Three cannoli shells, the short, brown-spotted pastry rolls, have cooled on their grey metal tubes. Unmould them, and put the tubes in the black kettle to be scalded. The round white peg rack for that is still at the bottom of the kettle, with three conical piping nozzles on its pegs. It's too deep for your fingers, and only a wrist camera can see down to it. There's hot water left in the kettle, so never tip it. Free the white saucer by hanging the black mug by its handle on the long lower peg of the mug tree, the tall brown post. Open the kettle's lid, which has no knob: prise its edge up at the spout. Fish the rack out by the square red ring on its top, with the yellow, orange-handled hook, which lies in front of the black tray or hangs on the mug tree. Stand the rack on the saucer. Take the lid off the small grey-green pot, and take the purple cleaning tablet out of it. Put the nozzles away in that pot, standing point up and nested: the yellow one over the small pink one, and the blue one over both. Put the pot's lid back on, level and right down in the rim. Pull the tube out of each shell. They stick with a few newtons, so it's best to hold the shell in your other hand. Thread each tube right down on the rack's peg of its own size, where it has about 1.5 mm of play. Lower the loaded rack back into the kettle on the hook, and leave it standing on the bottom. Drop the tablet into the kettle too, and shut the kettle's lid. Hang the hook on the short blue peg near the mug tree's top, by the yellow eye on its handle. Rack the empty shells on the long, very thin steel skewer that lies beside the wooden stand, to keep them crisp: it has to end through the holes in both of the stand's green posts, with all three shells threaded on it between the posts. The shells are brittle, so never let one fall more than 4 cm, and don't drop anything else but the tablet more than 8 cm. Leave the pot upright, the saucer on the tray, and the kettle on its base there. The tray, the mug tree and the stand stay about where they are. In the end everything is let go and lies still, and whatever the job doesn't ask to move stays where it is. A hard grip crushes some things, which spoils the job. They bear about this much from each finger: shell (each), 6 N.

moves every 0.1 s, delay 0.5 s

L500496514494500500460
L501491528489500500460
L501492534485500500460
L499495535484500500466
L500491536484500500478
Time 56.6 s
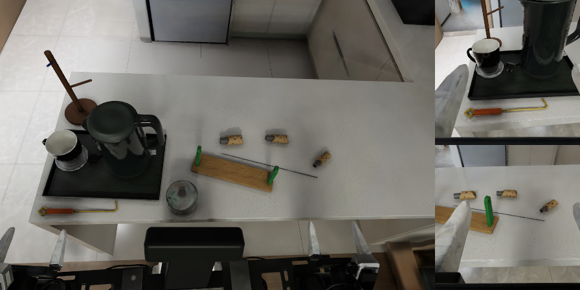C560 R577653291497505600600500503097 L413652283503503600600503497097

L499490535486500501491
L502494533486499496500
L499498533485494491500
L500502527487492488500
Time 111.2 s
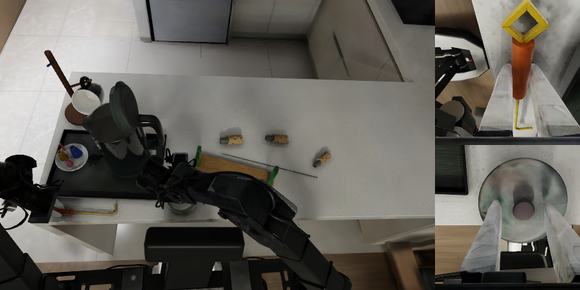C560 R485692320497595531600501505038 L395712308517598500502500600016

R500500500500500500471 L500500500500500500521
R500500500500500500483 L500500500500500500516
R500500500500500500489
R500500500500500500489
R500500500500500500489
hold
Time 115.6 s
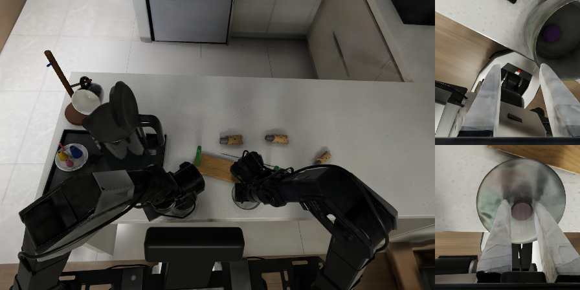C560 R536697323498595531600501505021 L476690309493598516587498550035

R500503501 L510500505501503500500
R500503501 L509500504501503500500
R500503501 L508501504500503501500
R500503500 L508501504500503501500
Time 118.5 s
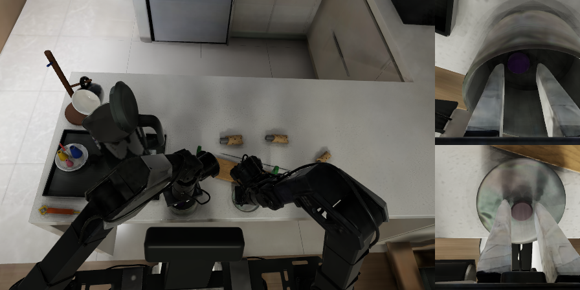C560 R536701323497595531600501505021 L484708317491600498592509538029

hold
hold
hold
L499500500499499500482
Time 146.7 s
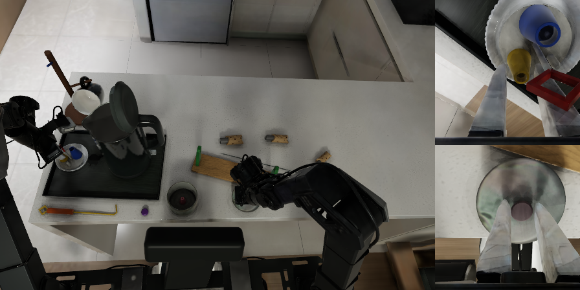C560 R536701323497595531600501505022 L386703352513598513567501426025

L500500500500500500492
L498492501
L496484501
L495474503
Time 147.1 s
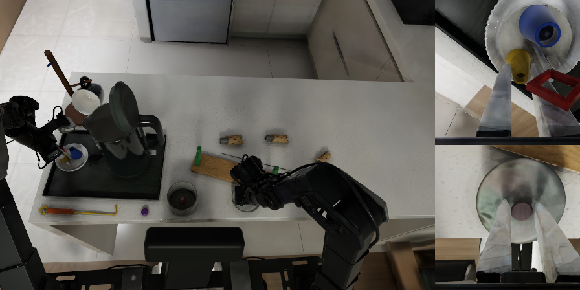C560 R536701323497595531600501505022 L386703352513598513567501426017

L494468505
L494467504
L493469502
L497479492
L500486485
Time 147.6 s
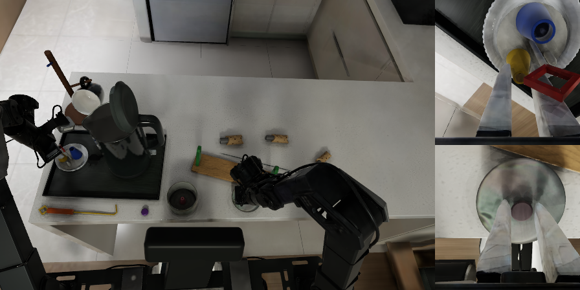C560 R536701323497595531600501505022 L386699351514599510567498426017

L504493473
L506496465
L507497463
L507497463
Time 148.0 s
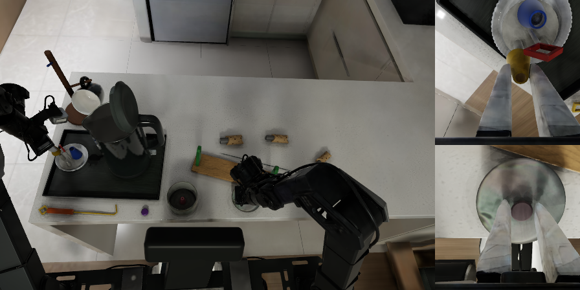C560 R536701323497595531600501505022 L385689352513598512567500426017

L508498463
L508498460
L505498472
L507498473
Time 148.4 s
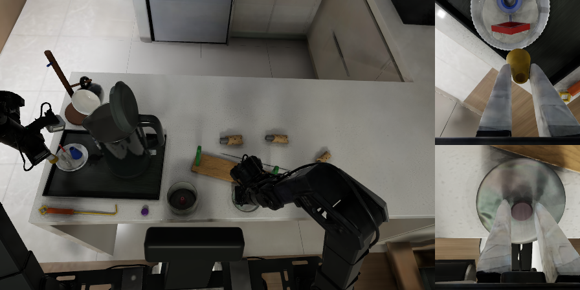C560 R536701323497595531600501505022 L387688340513598512567500426017

L509498470
L512498461
L508497473
L512498476
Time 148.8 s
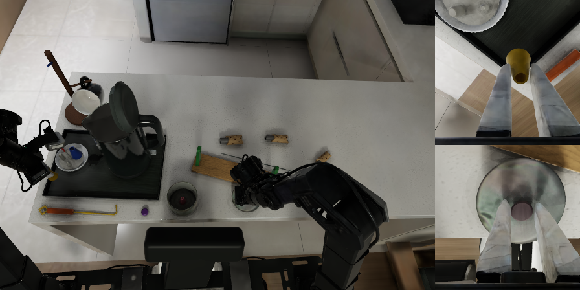C560 R536701323497595531600501505022 L391687327513598512567500426017

L518499475
L524498468
L517498477
L519498481
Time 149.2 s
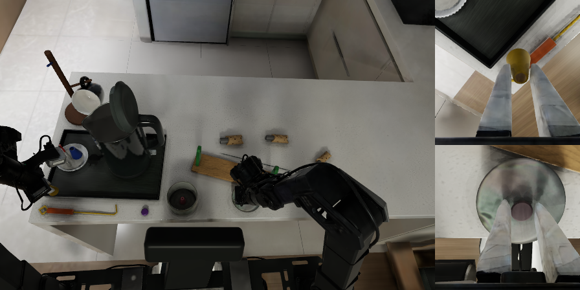C560 R536701323497595531600501505022 L395687315513598512567500426017

L525499481
L532498477
L522498484
L523498488
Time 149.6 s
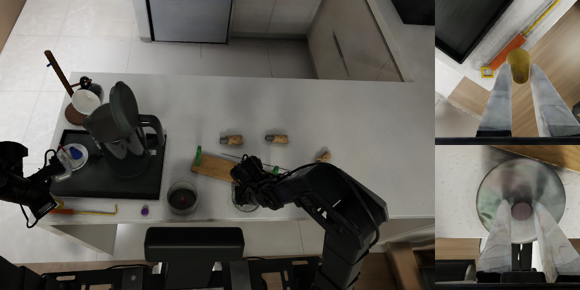C560 R536701323497595531600501505022 L402687306514598512567500426017

L529498489
L536498485502503501490
L525498490502503501490
L527498491501503500490
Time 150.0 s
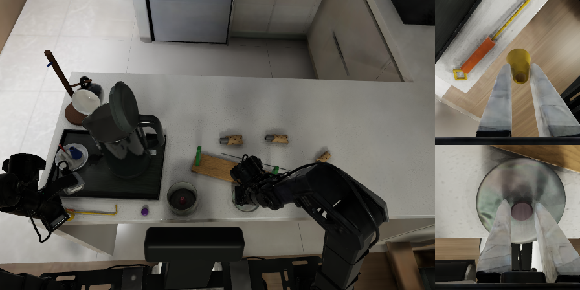C560 R536701323497595531600501505022 L412687299514598512567500426017

L531498493
L538499491501503500490
L527499494501503500490
L528498498501504500490
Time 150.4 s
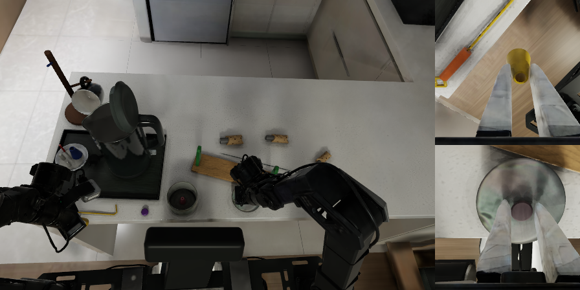C560 R536701323497595531600501505022 L423686295513598513568501426017

L533498501
L541498502
L529498501
L528499506
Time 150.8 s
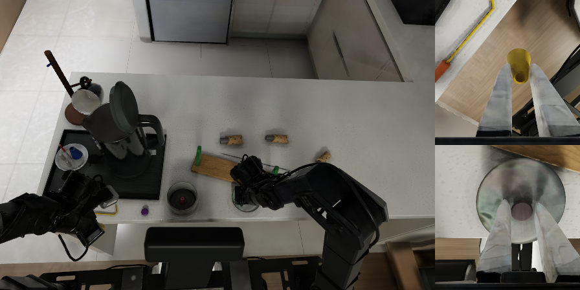C560 R536701323497595531600501505022 L434686292513598513568501427017

L531499511
L539499514
L526499509
L524498513
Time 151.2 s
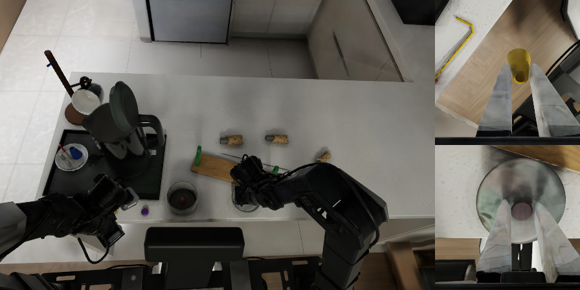C560 R536701323497595531600501505022 L447686292513598513567501426017

L526498519
L534498525
L523499517
L523499518
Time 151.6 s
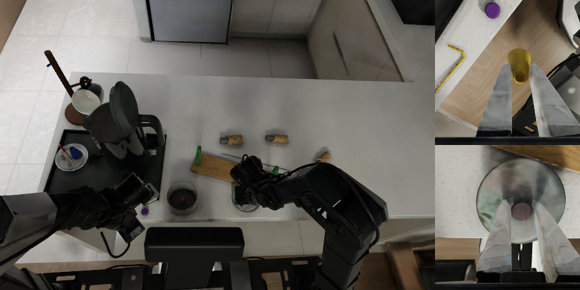C560 R536701323497595531600501505022 L458686296513598513567501426017

L526498521
L531498525
L523499518
L519499516
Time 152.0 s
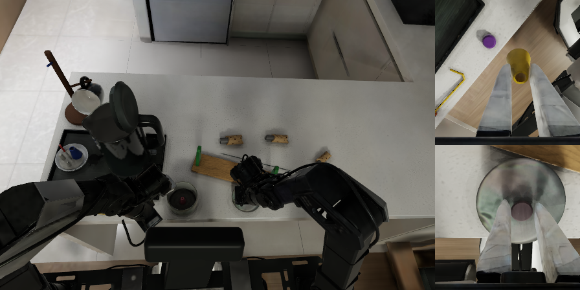C560 R536701323497595531600501505022 L467686303513598513567501426017

L517498514
L516498514
L513499511
L511499509
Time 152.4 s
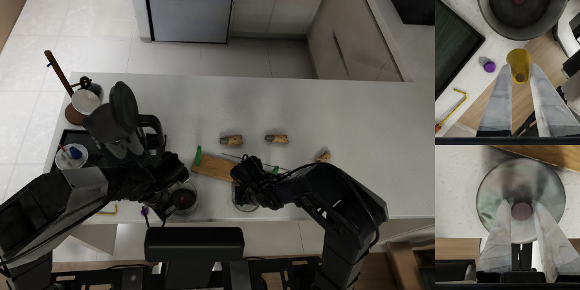C560 R536701323497595531600501505022 L476686311513598513567501426017

L509499507
L508498507
L507498506
L507498506
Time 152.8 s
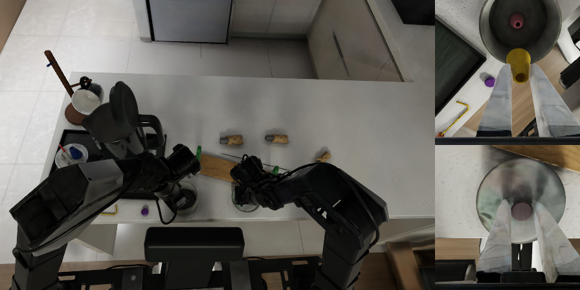C560 R536701323497595531600501505022 L482686315513598513567501426017

L507499506
L505499505
L502499503
L501498501
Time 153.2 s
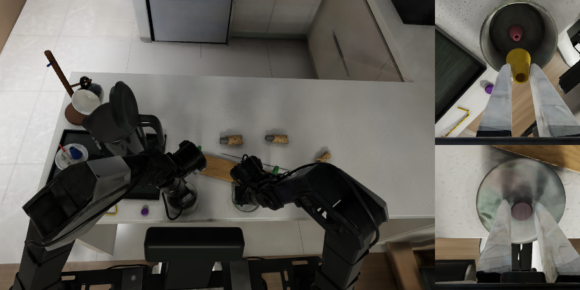C560 R536701323497595531600501505022 L484685317513598513567501426017

L501498501
L500498501
hold
hold
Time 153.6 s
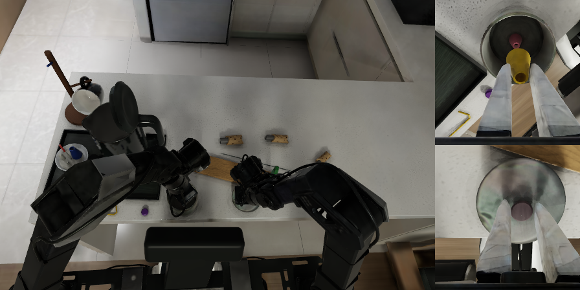C560 R536701323497595531600501505022 L486686319513598513567501426017

L499514502500500499490
L499527503500500498490
L496531500
L494528498
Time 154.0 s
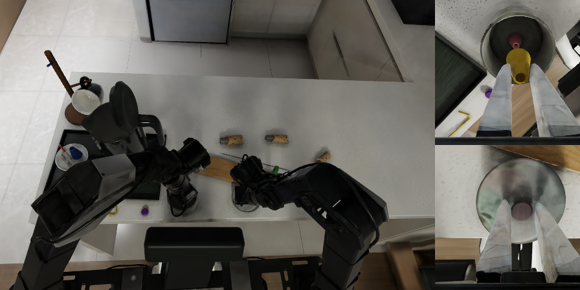C560 R536701323497595531600501505022 L486685319513598513567501426017

L497522499
L498518499
L498516499
L498514499
L498511500
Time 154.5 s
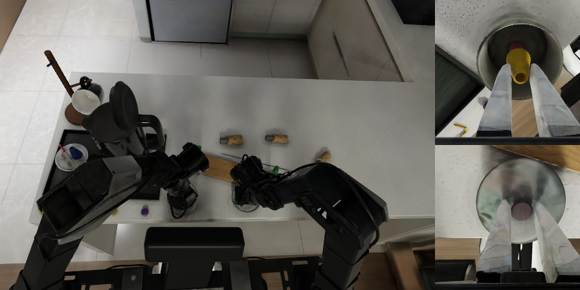C560 R536701323497595531600501505022 L486695320514598514567501426017

L498510500
L498508500
L498508499
L498509499
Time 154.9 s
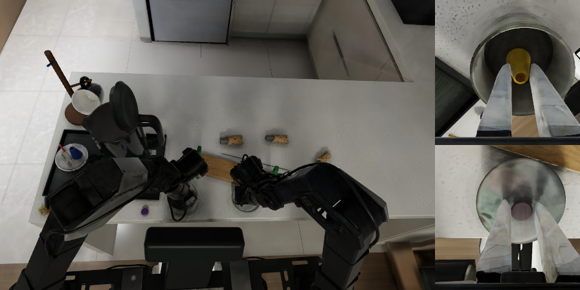C560 R536701323497595531600501505022 L487700319514598514567501426017

L498507499
L498505499
L499502500
hold
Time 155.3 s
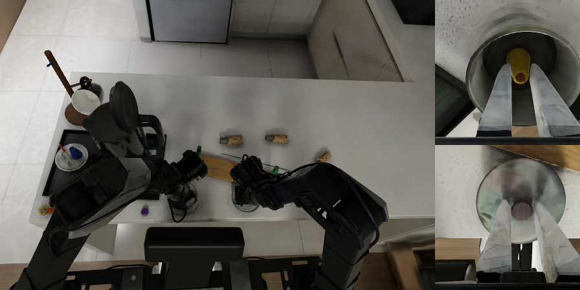C560 R536701323497595531600501505022 L487703320515598514567501426017

L499502500
hold
L499500500500500499514
L498499499500500500514
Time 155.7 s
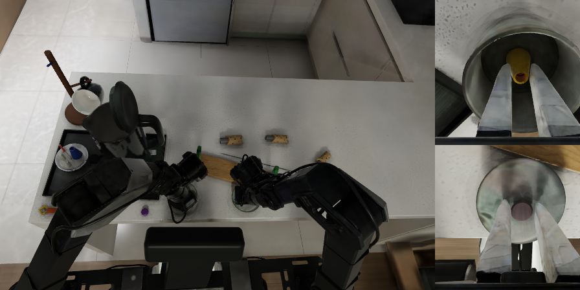C560 R536701323497595531600501505022 L486704319514598514567501426017

L497485497500500500510
L498470496
L496451500502500498500
L494440504504500497500
L487438504504500496500
L481439503505499496500
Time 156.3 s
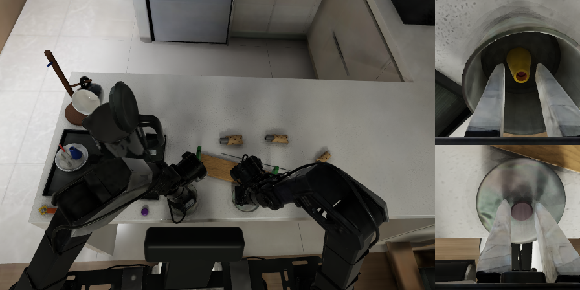C560 R536701323497595531600501505022 L485704318513598513567500426029

L478440502505499496500
L478440502505500496500
L478440503505499496500
L478440503505499496500
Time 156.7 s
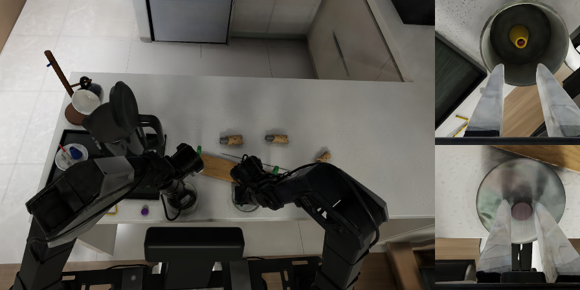C560 R536701323497595531600501505022 L482685318515598515567501426029

L477440503505499496500
L475441504505499496500
L469445507506499498500
L464449510508499499500
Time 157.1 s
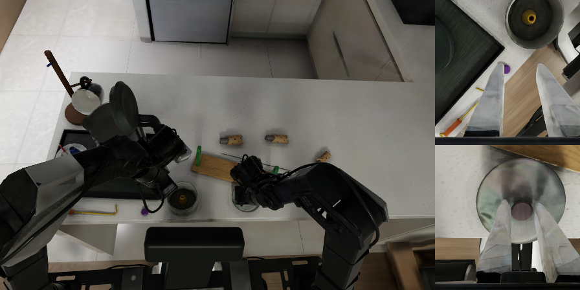C560 R536701323497595531600501505022 L473664318518597519567502426029

L464462512507498499500
L466473513507498500500
L467480512506498501500
L478487508504498501500
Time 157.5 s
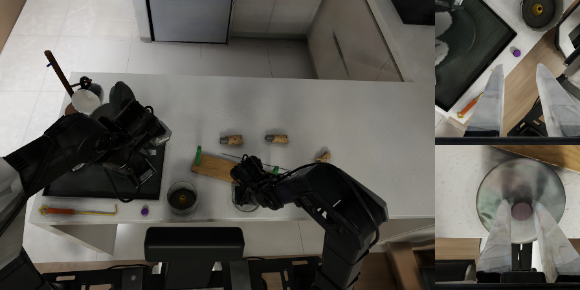C560 R536701323497595531600501505022 L462643319520595524567505426029

L477491510504498501500
L471493513505499502500
L464492516506497502500
L476494510504498501500
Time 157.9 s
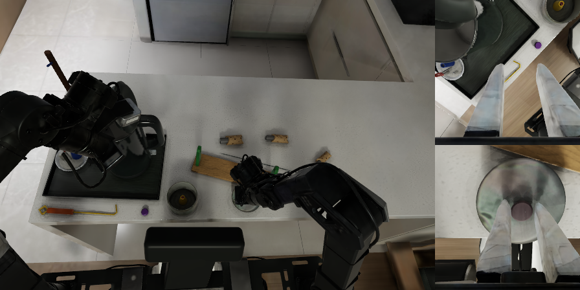C560 R536701323497595531600501505022 L449632323519593532567512427029

L476498509503498502500
L471500512504499503500
L464501516504498503500
L476500510503498501500
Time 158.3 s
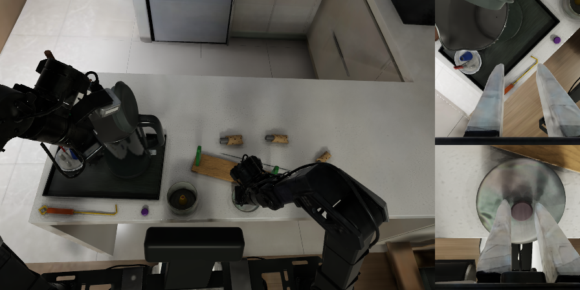C560 R536701323497595531600501505022 L438629328516591538568518428029

L478507510501498501500
L475513513499499502500
L468517516499498503500
L478513512499498502500
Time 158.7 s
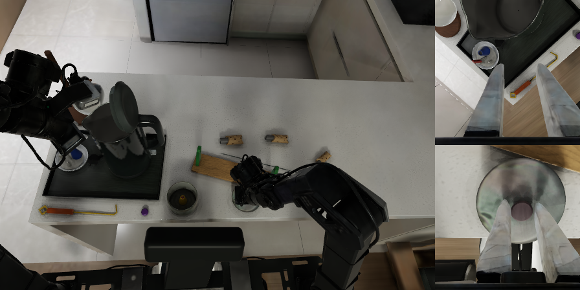C560 R536701323497595531600501505022 L428629332512590542567524430029

L482519510497498501500
L482524512496499502500
L479530514494499502500
L486523510495499501500
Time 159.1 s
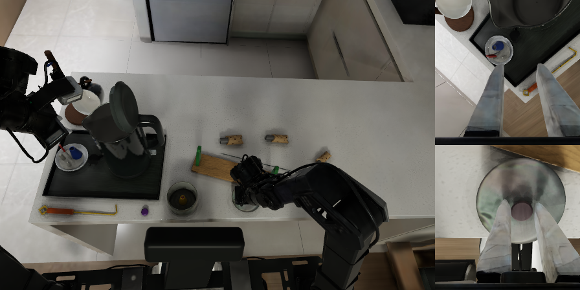C560 R536701323497595531600501505022 L418632337509590543567526431029

L488523508495499501500
L489527509494500501500
L487534510492499501500
L491528508493499501500
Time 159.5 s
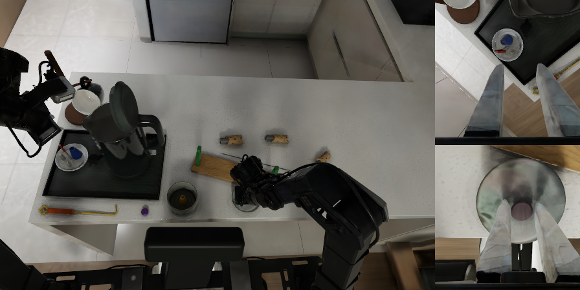C560 R536701323497595531600501505022 L411640341506592539567525430029

L491526508494500501500
L490528510494500501500
L488534512493499501500
L492526508494499501500
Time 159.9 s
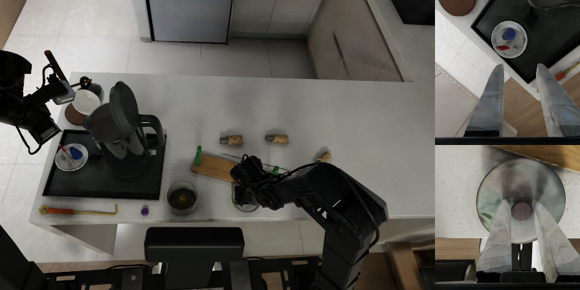C560 R536701323497595531600501505022 L406650345505595531568520429029

L492524507494500501500
L490526509494500501500
L488532510492499501500
L491527507493499501500
